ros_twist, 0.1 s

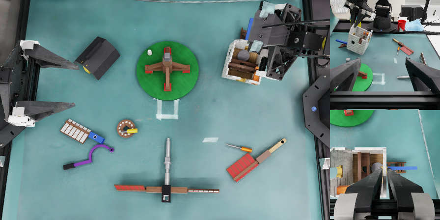R 137 -206 150, 39 42 -82, 92 -23 31, 5. L -6 176 272, -1 -99 -15, -100 1 3, 67. Camera -165 -11 786, 22 2 -98, 1 -100 -2

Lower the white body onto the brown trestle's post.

right_twist: {linear: {x: -0.005, y: -0.003, z: 0.083}, angular: {x: -0.02, y: 0.03, z: -0.01}}
right_gripper: {position: 0.000}
left_twist: {linear: {x: 0.000, y: 0.000, z: 0.000}, angular: {x: 0.00, y: 0.00, z: 0.00}}
left_gripper: {position: 0.067}
